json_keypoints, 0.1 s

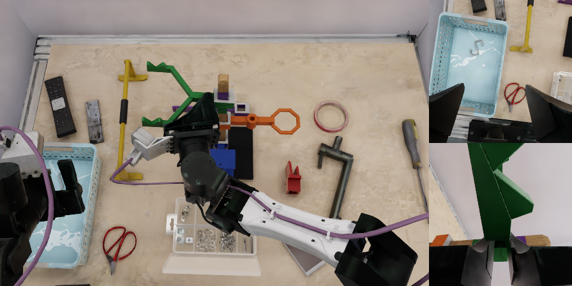R 379 33 302, 99 17 1, 1 -13 99, 16. L 214 322 258, 73 9 -67, 12 -99 -1, 88. Camera -7 1 983, 40 2 -92, 0 -100 -2
{"right": {"points": [260.4, 12.7, 301.0, 378.4, 35.5, 284.2, 378.8, 31.0, 319.9]}, "left": {"points": [125.5, 311.3, 338.9, 220.1, 268.8, 257.8, 207.1, 376.0, 258.5]}}

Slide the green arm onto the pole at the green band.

{"right": {"points": [263.9, 19.1, 280.8, 382.0, 39.6, 269.2, 382.6, 37.7, 289.1]}, "left": {"points": [125.5, 311.5, 339.0, 220.1, 268.5, 258.1, 207.2, 376.3, 258.6]}}
